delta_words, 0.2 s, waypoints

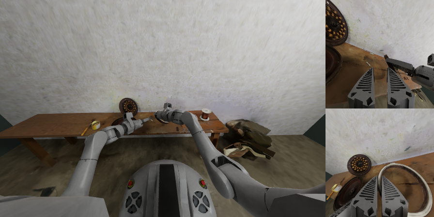R -67 466 694, -49 45 75, 84 47 27, 13. L -136 477 628, 47 33 82, 79 -57 -23, 49. Base. Camera 594, 0 50 86, 100 1 0

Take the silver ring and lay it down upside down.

R left 13 down 61 away 3 tipright 19 close 12 L left 31 up 4 near 22 tipaway 5 tipleft 19 open 1 B499500499
